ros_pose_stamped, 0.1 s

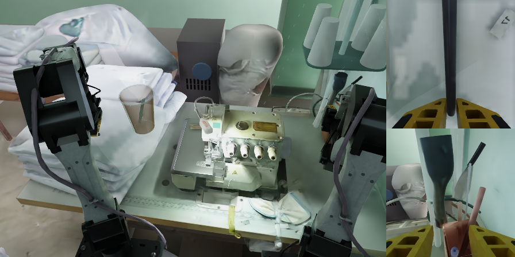R 436 -362 154, 97 -22 -9, -22 -98 0, 33. L 292 366 153, -3 -1 -100, 99 15 -3, 8. Camera -252 -19 699, 72 12 -68, 11 -99 -5
right_pose: {position: {x: 0.4358, y: -0.3615, z: 0.1541}, orientation: {x: 0.733, y: -0.081, z: 0.671, w: 0.074}}
right_gripper: {position: 0.0331}
left_pose: {position: {x: 0.2921, y: 0.3657, z: 0.1527}, orientation: {x: -0.651, y: -0.759, z: 0.016, w: 0.008}}
left_gripper: {position: 0.0076}

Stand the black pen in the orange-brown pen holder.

right_pose: {position: {x: 0.4149, y: -0.3546, z: 0.1736}, orientation: {x: 0.730, y: -0.077, z: 0.676, w: 0.068}}
right_gripper: {position: 0.0335}
left_pose: {position: {x: 0.2903, y: 0.3597, z: 0.1999}, orientation: {x: -0.707, y: -0.705, z: -0.036, w: -0.034}}
left_gripper: {position: 0.0006}
